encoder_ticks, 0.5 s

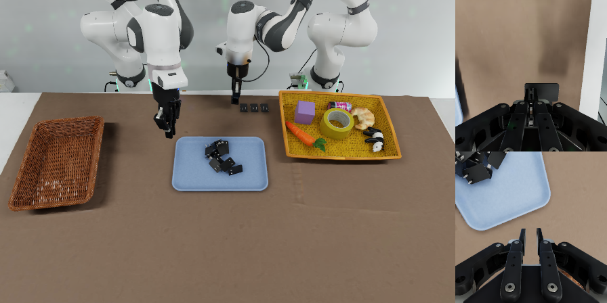R joints 3 -20 25 -144 -5 145 -39, 453 -192 160, 35 -1 -94, 89 -30 33, 19. L joints -18 -19 -55 -147 -14 140 37, 204 19 60, 11 -2 -99, -99 4 -11, 6. Camera 1033 -45 868, -58 3 -81, 2 100 2
2082,1817,2338,408,1993,3699,1603,19,1843,1836,1425,371,1884,3644,2466,6

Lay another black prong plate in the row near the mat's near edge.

2089,1883,2353,444,1868,3743,1444,18,1874,1872,1400,389,1925,3644,2427,0
